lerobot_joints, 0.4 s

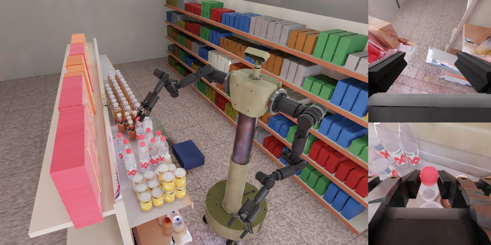R joints -47 51 89 -108 42 101 11, 674 -447 215, 71 3 -71, 4 -100 1, 29. L joints -79 -91 105 -100 18 44 -22, 591 398 -146, 73 -2 -68, 1 -100 3, 78. Torso joints 433. Base. Camera 1263 792 1096, -51 -65 -56, -78 62 0
{"right_j1.pos": -47.4, "right_j2.pos": 50.6, "right_j3.pos": 88.8, "right_j4.pos": -108.4, "right_j5.pos": 41.8, "right_j6.pos": 100.8, "right_j7.pos": 10.9, "right_grip.pos": 37, "left_j1.pos": -79.0, "left_j2.pos": -90.7, "left_j3.pos": 105.1, "left_j4.pos": -100.2, "left_j5.pos": 17.8, "left_j6.pos": 44.1, "left_j7.pos": -22.3, "left_grip.pos": 100, "t1.pos": 432.9, "forward.pos": 0.0, "left.pos": 0.0, "turn_left.pos": 0.0}

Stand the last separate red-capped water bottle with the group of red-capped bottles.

{"right_j1.pos": -42.7, "right_j2.pos": 51.0, "right_j3.pos": 88.2, "right_j4.pos": -107.0, "right_j5.pos": 41.9, "right_j6.pos": 104.7, "right_j7.pos": 10.7, "right_grip.pos": 16, "left_j1.pos": -79.0, "left_j2.pos": -90.7, "left_j3.pos": 105.1, "left_j4.pos": -100.2, "left_j5.pos": 17.8, "left_j6.pos": 44.1, "left_j7.pos": -22.3, "left_grip.pos": 100, "t1.pos": 432.9, "forward.pos": 0.0, "left.pos": 0.0, "turn_left.pos": 0.0}
